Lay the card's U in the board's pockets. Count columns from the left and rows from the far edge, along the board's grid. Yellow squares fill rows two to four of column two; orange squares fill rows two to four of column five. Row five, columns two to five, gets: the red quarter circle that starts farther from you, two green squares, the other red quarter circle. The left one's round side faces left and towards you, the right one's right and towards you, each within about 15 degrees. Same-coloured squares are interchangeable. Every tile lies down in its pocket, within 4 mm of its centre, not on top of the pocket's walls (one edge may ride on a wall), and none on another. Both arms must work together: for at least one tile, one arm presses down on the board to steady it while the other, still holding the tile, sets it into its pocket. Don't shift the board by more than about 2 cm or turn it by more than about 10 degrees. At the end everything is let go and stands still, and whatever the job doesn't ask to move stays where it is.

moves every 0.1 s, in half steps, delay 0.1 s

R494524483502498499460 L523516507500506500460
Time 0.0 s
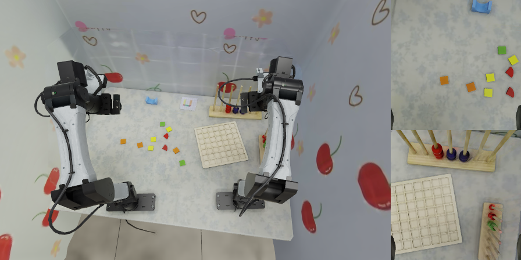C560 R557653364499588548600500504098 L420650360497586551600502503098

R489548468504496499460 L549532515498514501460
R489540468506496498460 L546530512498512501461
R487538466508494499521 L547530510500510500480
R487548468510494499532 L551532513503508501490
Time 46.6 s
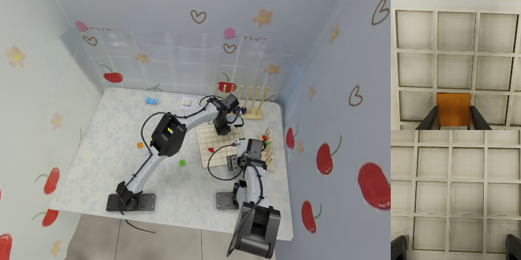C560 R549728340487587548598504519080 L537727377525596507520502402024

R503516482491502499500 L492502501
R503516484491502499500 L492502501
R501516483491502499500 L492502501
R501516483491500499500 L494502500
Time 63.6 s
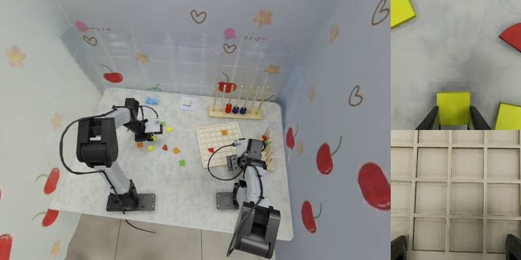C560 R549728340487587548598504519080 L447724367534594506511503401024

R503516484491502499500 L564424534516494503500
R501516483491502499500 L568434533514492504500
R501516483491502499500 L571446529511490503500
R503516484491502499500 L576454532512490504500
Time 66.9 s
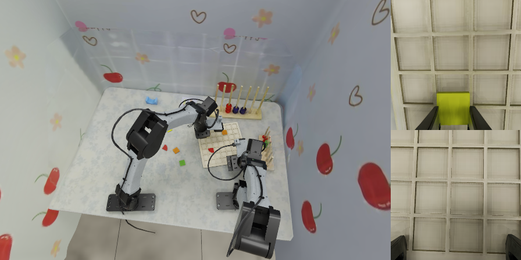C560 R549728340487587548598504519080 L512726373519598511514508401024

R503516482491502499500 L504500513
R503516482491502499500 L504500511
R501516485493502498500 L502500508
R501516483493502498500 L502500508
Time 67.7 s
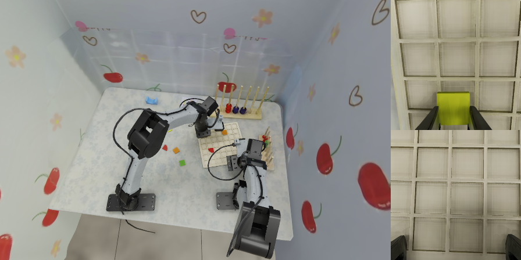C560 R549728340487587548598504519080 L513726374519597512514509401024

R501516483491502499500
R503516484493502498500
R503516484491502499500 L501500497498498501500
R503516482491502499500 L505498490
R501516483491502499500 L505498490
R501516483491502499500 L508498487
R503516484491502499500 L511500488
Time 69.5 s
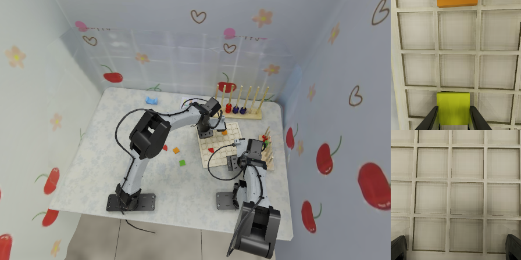C560 R549728340487587548598504519080 L515726374518597515516512402024

R503516484493502498500 L502498493
R501516483491502499500 L502500493
R501516483491502499500 L502498493
R503516484491502499500 L502500493
R503516484493502498500 L502500493
R503516482491502499500 L502500493
R501516483491502499500 L502500493
R501516485493502498500 L502500493
R503516484493502498500 L502500493
R503516482491502499500 L503498495
R503516482491502499500 L499498490
R501516483491502499500 L498498486496502501500
R501516483491502499500 L498498488
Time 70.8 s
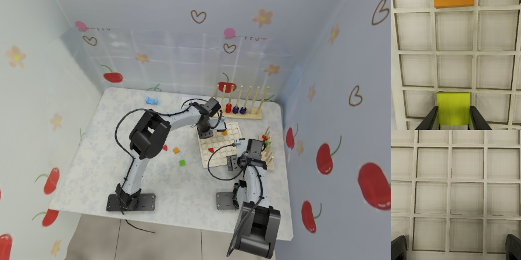C560 R549728340487587548598504519080 L515726373519597513516510402024

R503516484491502499500 L500496494
R503516484491502499500 L503496495
R503516482491502499500 L505496496500500500500
R501516483491502499500 L505496496
R501516483493502498500 L504496494
R503516484491502499500 L504498492
R503516482491502499500 L502498493
R503516482491502499500 L504498494
R501516483491502499500 L505496496
R501516483491502499500 L505496496
R503516484493502498500 L505496496
R503516484493502498500 L505496496
R503516482491502499500 L505496496
R501516483491502499500 L504496499
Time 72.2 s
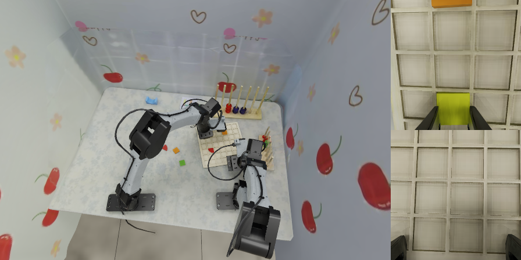C560 R549728340487587548598504519080 L515726373519597513516510402024

R501516483491502499500 L503498497
R503516484493502498500 L505496496
R503516484493502498500 L502500499498502494500
R503516482491502499500 L499502503495502491500
R501516483491502499500 L497504503492502488500
R501516485493502498500 L492506502489502487500
R503516482491502499500 L494506500489502485500
R503516482491502499500 L494506500489502485500
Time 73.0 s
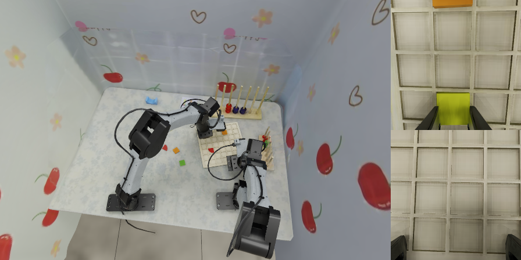C560 R549728340487587548598504519080 L515727373522597511517507402024

R503516484493502498500 L494504500492502490500
R501516483491502499500 L494504500496502493500
R501516483491502499500 L494504500498502494500
R503516484491502499500 L494504500498502494500
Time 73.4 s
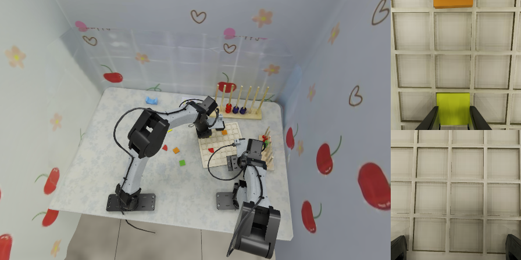C560 R549728340487587548598504519080 L515727373525596508517504402024

R503516484491502499500 L494504500
R501516483491502499500 L496504499
R501516483491502499500 L496502499
R503516484491502499500 L496502499
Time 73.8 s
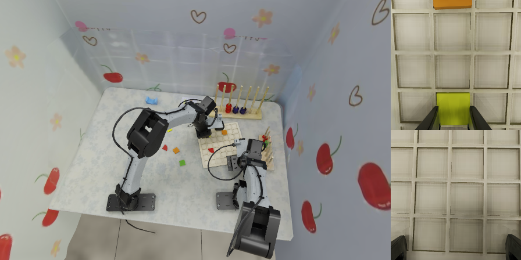C560 R549728340487587548598504519080 L515727373528596507517502401024

R503516482491502499500 L496502501
R501516483491502499500 L496502501
R501516485493502498500 L496504499
R503516484491502499500 L496502501
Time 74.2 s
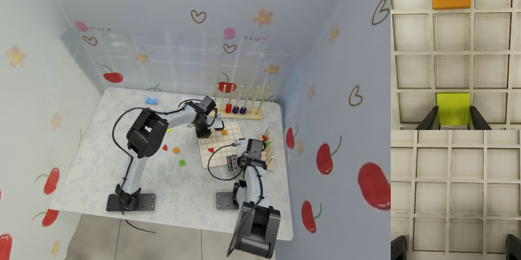C560 R549728340487587548598504519080 L515727373529596507516502401024

R503516482491502499500 L496502501
R501516483491502499500 L496502501499500503514
R501516483491502499500 L497502503501500502510
R503516484491502499500 L498502507503500501505
R503516484491502499500 L495502510
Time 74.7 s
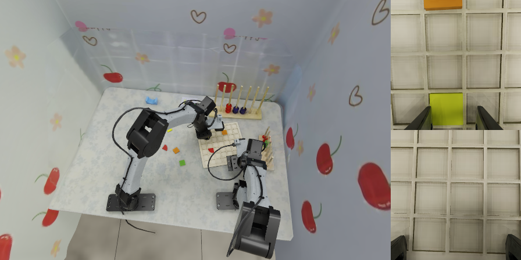C560 R549728340487587548598504519080 L515727372530595505516500401035

R501516483491502499500 L495502510
R501516483491502499500 L495502510
R503516484491502499500 L498480513508498499500
R503516484491502499500 L501458516511498496500
R501516483491502499500 L486432515511486494500
R501516483491502499500 L468408513513472494500
R503516482491502499500 L469410514512472492500
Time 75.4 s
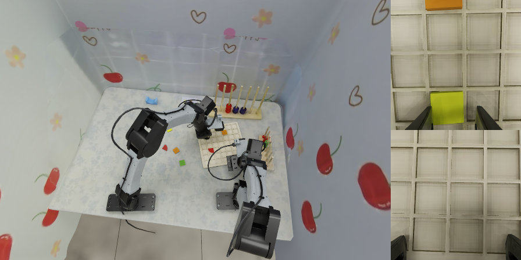C560 R549728340487587548598504519080 L514725371530595506516501401034

R504502492501502497500 L459410516510468492500
R506490500509502495500 L447418517509466495500
R507480508516502492500 L430414517508462498500
R509478514515502493500 L445424524511468496500
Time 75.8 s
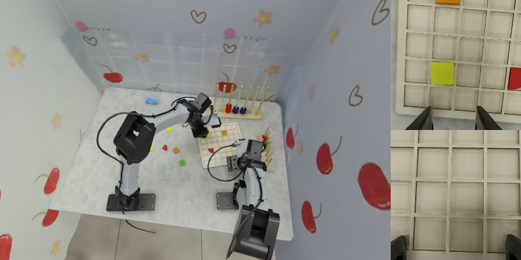C560 R549728339488586549598503519080 L509714368531595509527500404034

R510472518518502492500 L443424525513468496500
R512462523522502491500 L434430517510466497500
R512452530527502491500 L418424514510462499500
R513454534525502492500 L437432521512468498500
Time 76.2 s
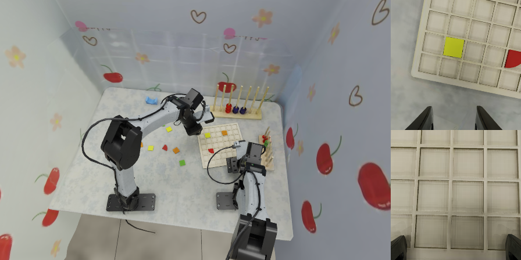C560 R548727339489584552598502519080 L501706368532594513538500408034

R513452534527502491500 L435432519514468498500
R514448535529502491500 L427436515510466499500
R514442537530502490500 L413432512510462499500
R513448532527502491500 L432438518512468498500
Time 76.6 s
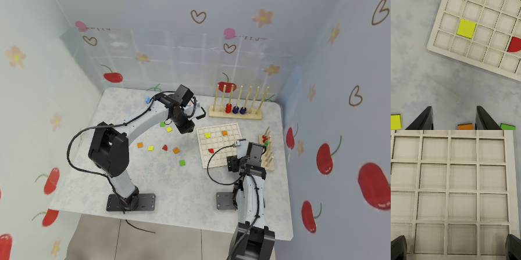C560 R549724341490581558598499519080 L492698367531594517549500413034

R499442534518498492460 L431440514512468498500
R483436539513496494460 L423444510510466499500
R475426544511494494479 L410438508510462499500
R488422548515500493500 L430444512513470500500
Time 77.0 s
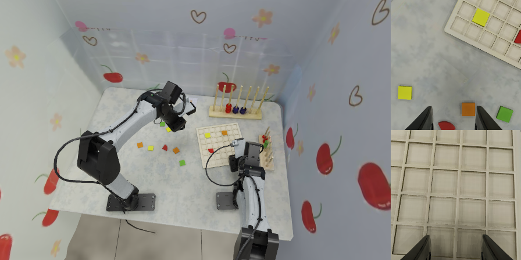C560 R545722341487581558597499523041 L483691366530593522560500420034

R476428556515502495500 L430446510513470500500
R457436561513502496500 L420448505511468501500
R441436570513502496500 L406440503511462501500
R463434567516508499500 L427448507513470500500
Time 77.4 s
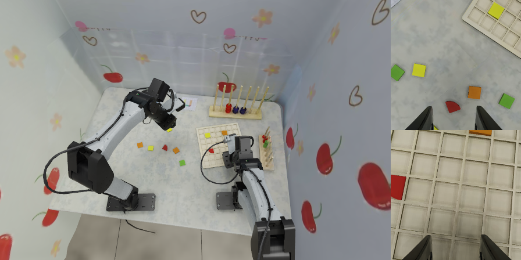C560 R538720344484583553595499531039 L473684365528592526569500428034

R462436569519510500500 L429450507513470500500
R448438574519506500500 L420448505511468501500
R429438580517502501500 L406440503511464501500
R447440570518506503500 L429444509515472499500
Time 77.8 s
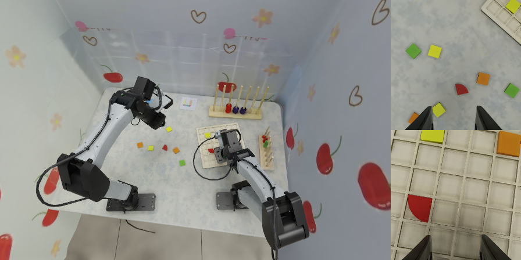C560 R529720348485586549594498533039 L462680363525592529578499437034

R444438573518506505500 L432438510516472499500
R434440574518504505500 L425432508516470499500
R414436585519500506500 L411422506518466498500
R435440572519502506500 L435428509521474499500
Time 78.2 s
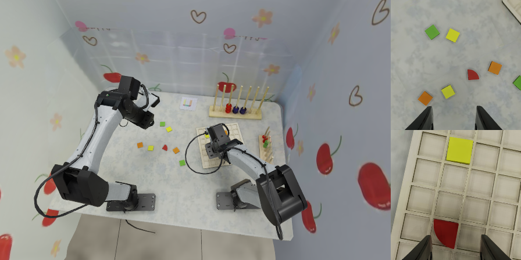C560 R520720353486588544594498535039 L451676361521593532586499448034

R434438574520502508500 L435430507521476499500
R424440577518500509500 L427432503517476501500
R407442583515496508500 L412426501517470501500
R424442571518498509500 L434432505520478502500
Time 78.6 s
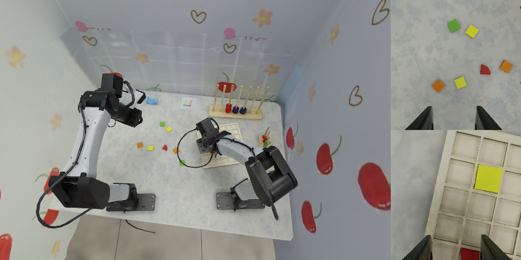C560 R511720358485590541593498537039 L441670360517592536592498460034

R424442571518498509500 L434434503520480502500
R418444571515498508500 L425434497518478503500
R404444578513496508500 L412428495518472505500
R424446565515498508500 L434438498516480505500
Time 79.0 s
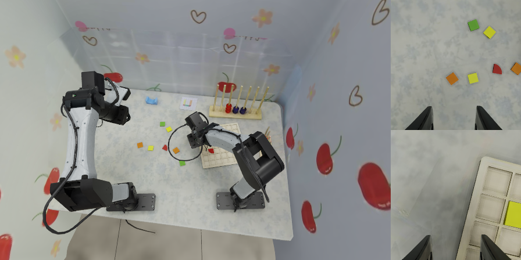C560 R500720364484591539591499541039 L431665359514590541596498472034

R423446565516496510500 L434440497516480505500
R416446565513496508500 L425442495515478506500
R400446573511494509500 L410438496515474506500
R419448562514496510500 L432450499513480506500
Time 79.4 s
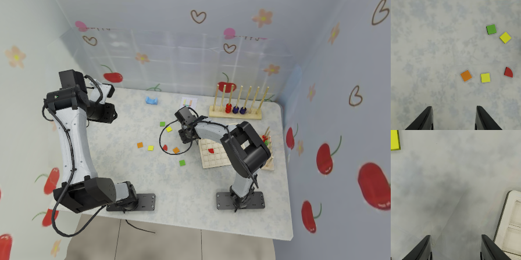C560 R491720369483592536590500543039 L420658357509589545599499484034

R417452561514494510500 L441456498510480505500
R416456559512494511500 L446458497510480505500
R409458562510494511500 L444458497511476507500
R417458555510494511500 L451460497511478507500
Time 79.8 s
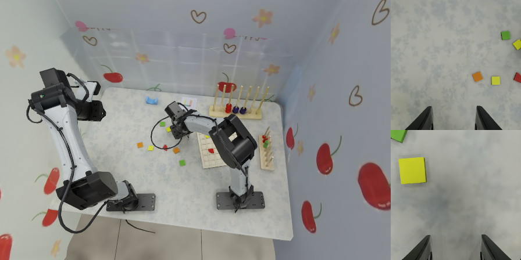C560 R481720374483593534589499546039 L412655357504588548600499494034

R433454547513496513500 L461466498508482506500
R442460542513496513500 L470470499506486506500
R447464538510494511500 L479476499506490504500
R449468538510494511500 L480476498506490506500
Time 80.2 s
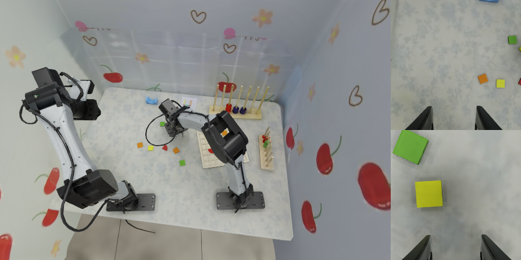C560 R476722378483593532588500547039 L409653357502587549600499498034

R451468535510494511500 L480476498506490506500
R452464535512494511500 L481476500506490506500
R452462535513494513500 L483480499506492504500
R452464535512494511500 L487488498503494503500
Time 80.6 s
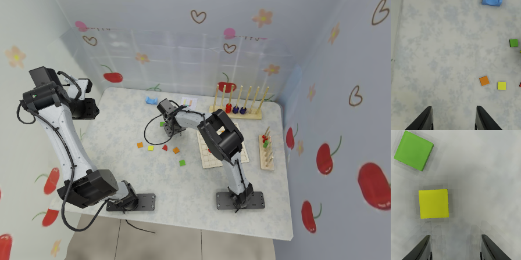C560 R473725379483594530588501548039 L408651357500586550600500500034

R452464535512492511500 L491496499
R456460533512494511500 L496498499
R462456531513494513500
R464452531514494512500
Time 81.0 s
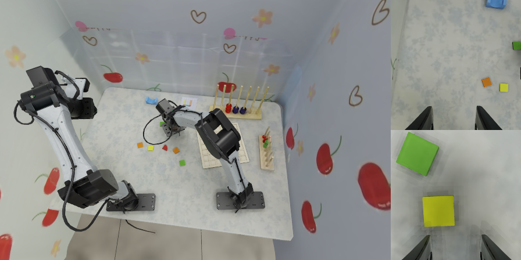C560 R472726379483594528587502549039 L407650356498586551600501502034

R464452533514494512500
R464452533516496511500
R464452533516496511500
R471458528514496510500
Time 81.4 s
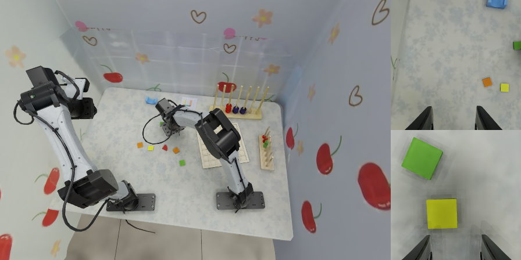C560 R470725380481594529587502549039 L406650356498586551600501502034

R480470517508496506500
R490482509505498503500
R496488506
R498494501
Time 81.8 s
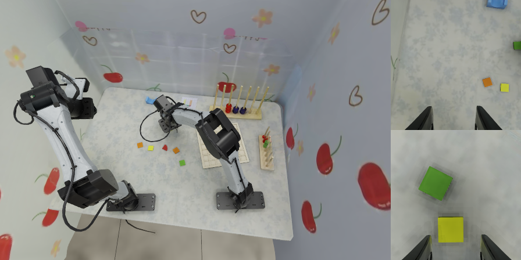C560 R467721383477592533586503551039 L406650356498586551600501502034

R498494501
R498494501
R500494500
R500496500
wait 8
R497510499
R497520497497500499500
R496528495
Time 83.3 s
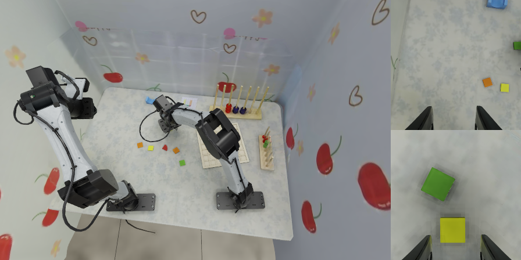C560 R467721383477592533586503552039 L406650356498586551600501502034

R496534495495502497500
R498538494495502497500
R503544495492502496500
R506550494492502494500
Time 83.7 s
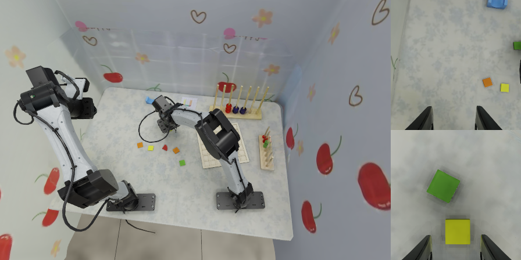C560 R466721383476591533585503552039 L406650356498586551600501502034

R508556491491502492500
R508556493491502492500
R508552493491502492500
R508546493492502494500
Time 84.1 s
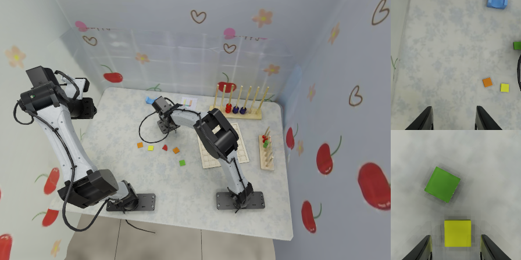C560 R466723382477592532585503552039 L406650356498586551600501502034

R506540494494502494500
R506536494494502496500
R505536496494502496500
R507536496494502496500
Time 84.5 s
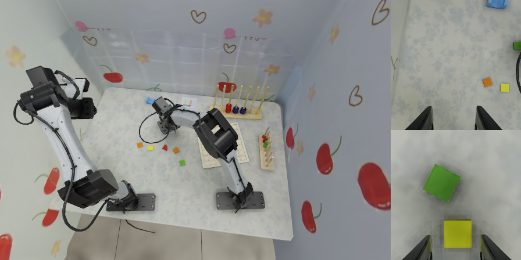C560 R466724382478592532586503552039 L406650356498586551600501502034

R507532496494502496500
R505520496
R503510497
R504506499
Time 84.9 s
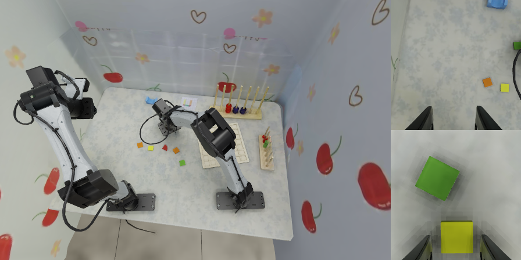C560 R466728382479593530586503551039 L406650356498586551600501502034

R504504499
R503504497
R503504497
R503504497
R503504497
R503504497
R503504497
R503504497
R504504499
R502504499
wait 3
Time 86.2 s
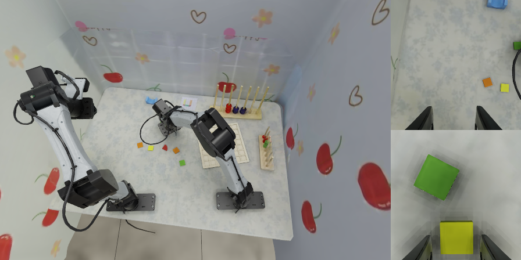C560 R466729382480593530586503551039 L406650356498586551600501502034

hold
R502500499
R502502499
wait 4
R500500500500500500479
R500500500500500500479
R500500500500498500490
R500500500500498500495
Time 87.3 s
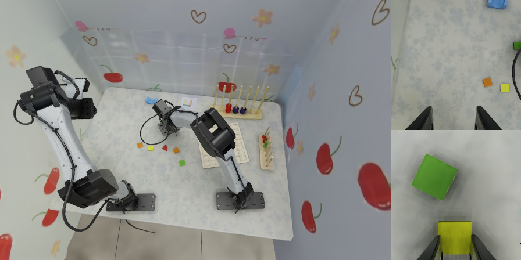C560 R467729382480593530586502551024 L406650356498586551600501502034

R499500498500498500495
R499500498500500500495
R496484501503500501505
R496468506504500505500
R492446509509500510500
R489424512513500513500
R511406503508506512500
R531392498501514510500
R555408488499516509500
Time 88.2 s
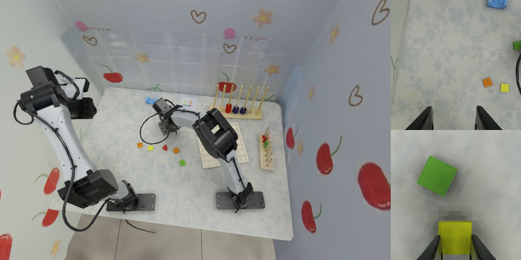C560 R468724380480593530586503550024 L406650356498586551600501502034

R569430492499520509500
R582448486496520508500
R556460490497514505500
R553464489498514507500
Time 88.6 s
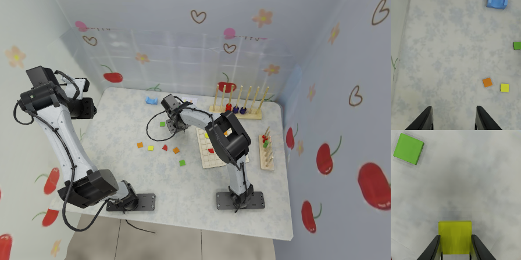C560 R479717377482594528590505543024 L406650356498586551600501502034

R560466484498514507500
R580468480496516508500
R556464492499512509500
R554466491499512509500
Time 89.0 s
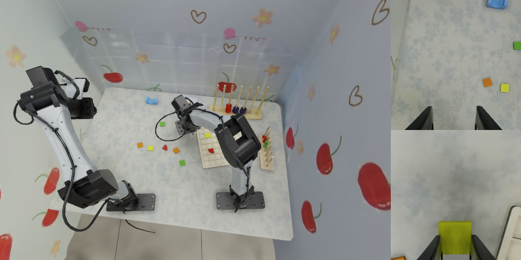C560 R490717374484595525593506536024 L406650356498586551600501502034

R560472483498512507500
R577474477496514506500
R555470488500510506500
R551482489500508506500
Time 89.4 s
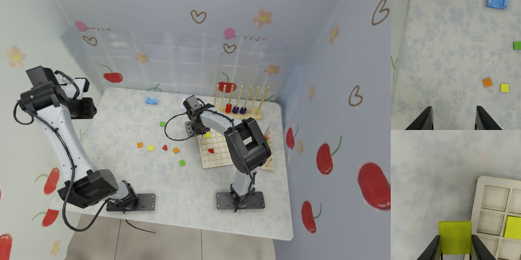C560 R501716370484596522596509528024 L406650356498586551600501502034

R550494486497508505500
R556500484497508505500
R547496491500508506500
R527486499504504507500
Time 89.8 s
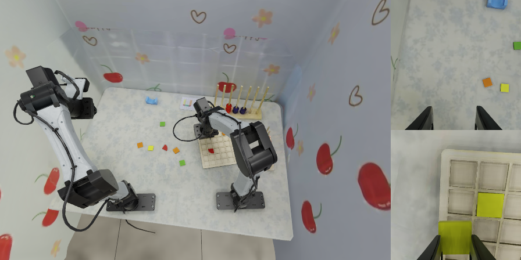C560 R510719366486597518597510522024 L406650356498586551600501502034

R515490506504504507500
R508494506504504507500
R510500505504504505500
R508500506503504503500
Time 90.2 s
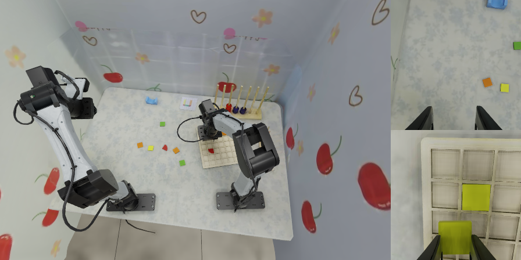C560 R514721365485597517597512519024 L406650356498586551600501502034

R508498506501506504500
R508500506501506504500
R508504506501506504500
R508506506499506504500
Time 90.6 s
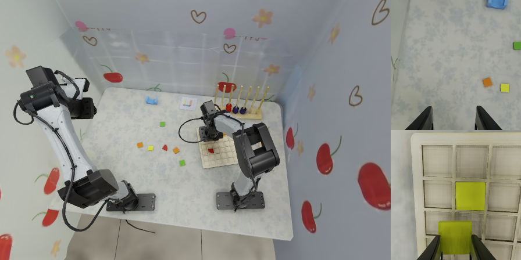C560 R515722365484597517598512518024 L406650356498586551600501502034

R506502504499506504500
R504498505
R502496506
R501494508
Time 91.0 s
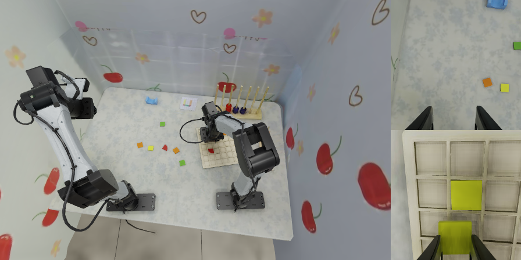C560 R515724364484597517598513517024 L406650356498586551600501502034

R502494508
R502494508
R500494506
R498494507
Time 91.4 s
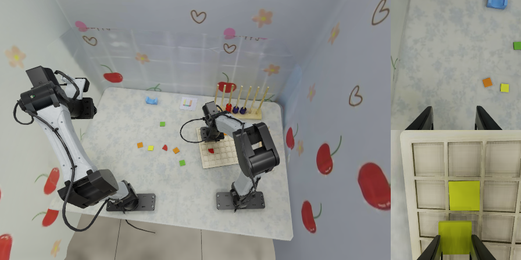C560 R516724365484597517598514515024 L406650356498586551600501502034

R497494505
R497494505
R499494504
R499494504
R499496504
R497496505
R497496505
R499496504
R499496504
R499496504
R499496504
R500502500499500498500
R501506497497502497500
R503512495495502497500
R502516493492502496500
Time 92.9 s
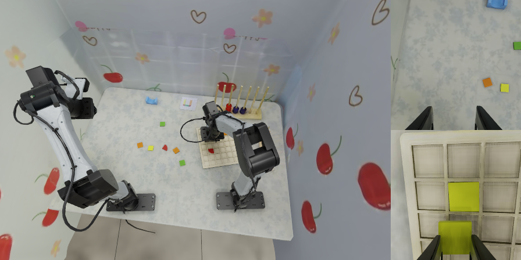C560 R516724365483597517598514514024 L406650356498586551600501502034

R504520492491502497500
R504520492491502497500
R504514492492502496500
R502510493
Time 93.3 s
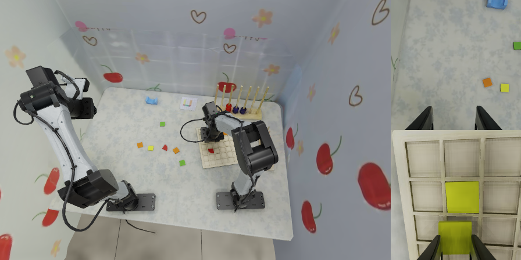C560 R516725364484598515598514514024 L406650356498586551600501502034

R503508495
R502508493
R502508493
R504508492
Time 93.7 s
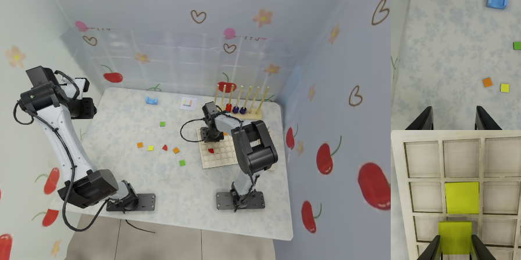C560 R516726364484598514598514513024 L406650356498586551600501502034

R503506495
R501504497
hold
hold
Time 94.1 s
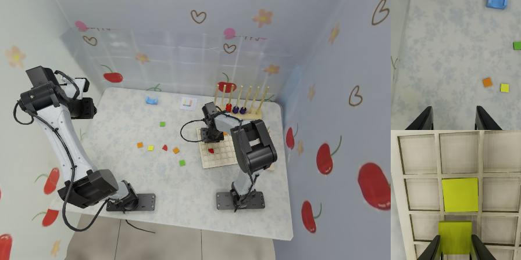C560 R516726364485598513598514512024 L406650356498586551600501502034

hold
hold
hold
R499502498
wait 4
R503502503
R504502507503500501500
R506502511
R507500515504500501500
R508502512
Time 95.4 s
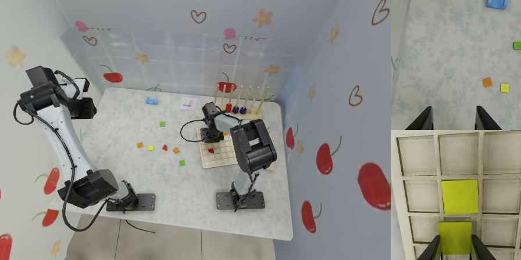C560 R516727364485598513598514512024 L406650356498586551600501502034

R506500511
R504500507
R504500507
R504500507
R504500507
